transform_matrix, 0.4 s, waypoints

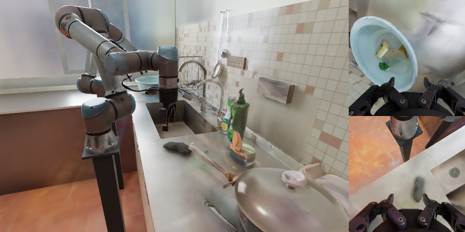R 303 -445 357, 0 0 -100, 53 85 0, 87. L 370 835 370, 50 -12 -86, -38 86 -34, 88. Camera 130 -1134 701, 25 89 -38, 96 -28 0
right matrix: -0.846 0.533 0.004 0.303 0.533 0.846 0.000 -0.445 -0.003 0.002 -1.000 0.357; gripper: 0.087
left matrix: -0.777 -0.383 0.499 0.370 -0.499 0.859 -0.116 0.835 -0.384 -0.339 -0.859 0.370; gripper: 0.088

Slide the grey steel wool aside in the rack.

right matrix: -0.846 0.533 0.002 0.303 0.533 0.846 0.002 -0.444 -0.001 0.003 -1.000 0.356; gripper: 0.088
left matrix: -0.801 -0.302 0.517 0.447 -0.388 0.919 -0.065 0.730 -0.455 -0.253 -0.854 0.389
